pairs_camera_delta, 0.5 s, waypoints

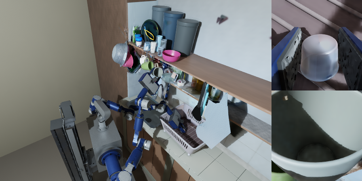R 161 -137 1272, 49 -70 52, 64 69 33, 76. L 413 339 1408, 62 76 20, -38 52 -77, 31. Base. Head 13 15. Camera 765, 0 -83 -56

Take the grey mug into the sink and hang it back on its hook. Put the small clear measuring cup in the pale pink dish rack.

R: position x=+0 y=+1 z=+1 rotation rx=+0.2 ry=-0.1 rz=+0.0 grip=+10 | L: position x=+0 y=+2 z=+3 rotation rx=+0.3 ry=-0.2 rz=+0.2 grip=+27 | base forward=+0 left=+0 turn_left=+0.0 | head pan=-0.1 tilt=-0.1
